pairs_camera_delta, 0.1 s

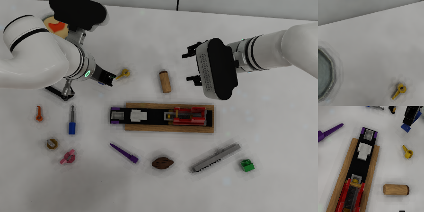R 68 -83 875, -49 2 87, -20 -98 -8, 42. L -125 -60 871, 8 9 99, 92 37 -11, 18. Camera 910, 0 -21 -98

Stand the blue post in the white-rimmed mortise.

R: position x=-7 y=+1 z=+5 rotation rx=+0.3 ry=+0.1 rz=-0.1 grip=-1 | L: position x=-1 y=-1 z=+0 rotation rx=+1.6 ry=+1.9 rz=+20.5 grip=-13
